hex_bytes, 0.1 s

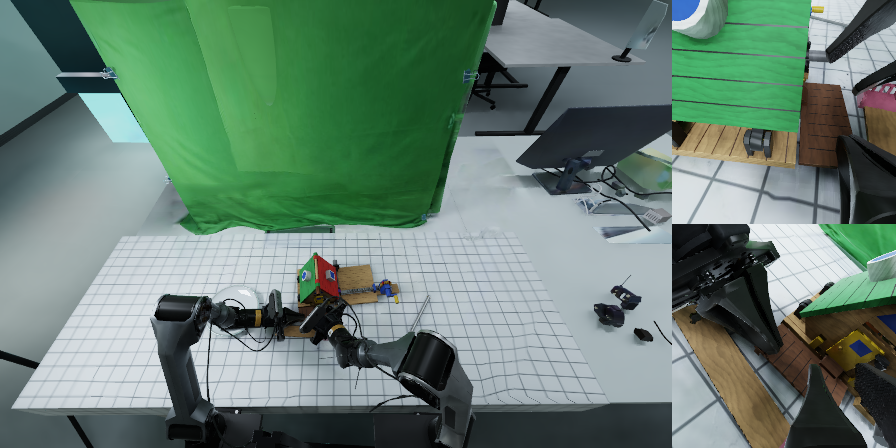R -64 842 360, -41 55 73, 63 -40 66, 32. L -129 877 356, 89 42 19, 21 0 -98, 0. Camera 899, -1 76 65, 100 1 0

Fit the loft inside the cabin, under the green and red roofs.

8057BA7CC8DA7A87C843C800800800800800800FFF
